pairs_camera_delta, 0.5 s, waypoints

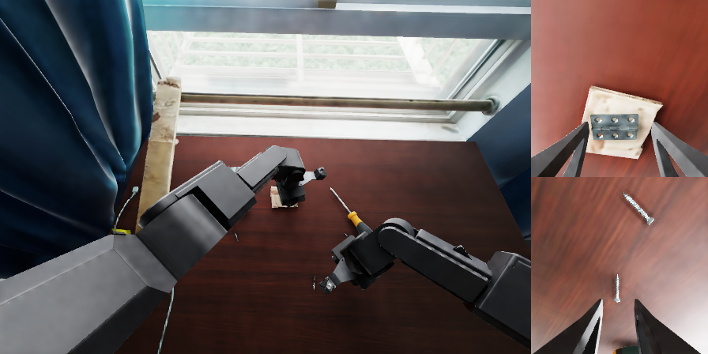R 208 233 607, 1 50 87, -56 -72 42, 31. L 68 57 729, 3 51 86, 24 83 -50, 61. Base. Camera 684, -2 -50 -87

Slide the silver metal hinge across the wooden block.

R: position x=+2 y=+6 z=+8 rotation rx=-0.1 ry=+0.4 rz=-0.1 grip=-1 | L: position x=-7 y=+0 z=+4 rotation rx=+0.6 ry=-0.8 rz=+0.6 grip=-1 | base forward=+0 left=+0 turn_left=+0.0
